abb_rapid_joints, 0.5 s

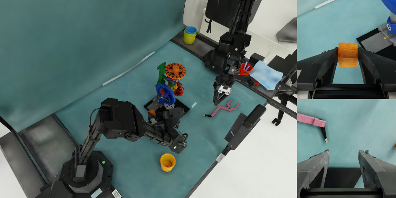R joints 29 -9 47 -15 17 -78, -160 -137 98, -20 54 -81, -44 69 57, 37. L joints -32 27 28 67 86 -129, -5 108 80, 92 -26 -28, -35 -89 -30, 24. Camera -332 450 824, 43 -42 -80, -69 -72 0
T_ROB_R: MoveAbsJ [28.8,-9.0,47.2,-15.5,17.3,-78.1], vmax, fine, tool0;
T_ROB_R: g_MoveTo 37.1;
T_ROB_L: MoveAbsJ [-32.4,26.8,27.9,67.1,85.7,-128.6], vmax, fine, tool0;
T_ROB_L: g_MoveTo 24.2;

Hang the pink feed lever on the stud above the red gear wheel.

T_ROB_R: MoveAbsJ [36.7,-4.2,37.9,-13.7,36.8,-74.5], vmax, fine, tool0;
T_ROB_R: g_MoveTo 38.2;
T_ROB_L: MoveAbsJ [-33.6,32.4,12.7,64.5,89.4,-127.8], vmax, fine, tool0;
T_ROB_L: g_MoveTo 8.8;
